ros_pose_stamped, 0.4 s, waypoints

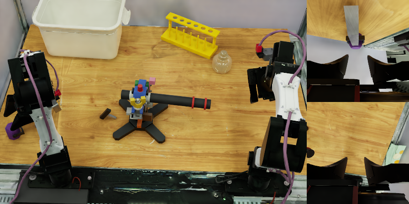R 239 -325 158, 56 9 -82, 17 -99 1, 55. L 180 486 84, -28 42 -86, -85 -53 1, 66. Camera -668 0 1199, 64 2 -77, 3 -100 0
right_pose: {position: {x: 0.2390, y: -0.3249, z: 0.1575}, orientation: {x: -0.951, y: -0.082, z: -0.298, w: 0.022}}
right_gripper: {position: 0.0550}
left_pose: {position: {x: 0.1801, y: 0.4865, z: 0.0843}, orientation: {x: -0.843, y: 0.470, z: 0.231, w: 0.121}}
left_gripper: {position: 0.0657}

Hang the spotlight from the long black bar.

right_pose: {position: {x: 0.2389, y: -0.3249, z: 0.1574}, orientation: {x: -0.951, y: -0.082, z: -0.297, w: 0.023}}
right_gripper: {position: 0.0555}
left_pose: {position: {x: 0.1798, y: 0.5022, z: 0.0455}, orientation: {x: -0.843, y: 0.476, z: 0.217, w: 0.128}}
left_gripper: {position: 0.0662}
